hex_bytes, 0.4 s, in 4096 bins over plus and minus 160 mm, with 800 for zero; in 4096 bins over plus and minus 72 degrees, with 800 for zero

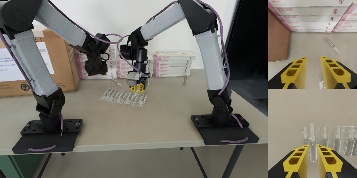R 18 354 639, -7 97 -25, -96 0 27, 17. L -185 318 759, -10 75 66, 99 1 15, 32. Camera 411, 0 47 88, 100 0 0

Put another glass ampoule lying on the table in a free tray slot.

7B97F98737FB7EF806FB3800800800800800800A7F
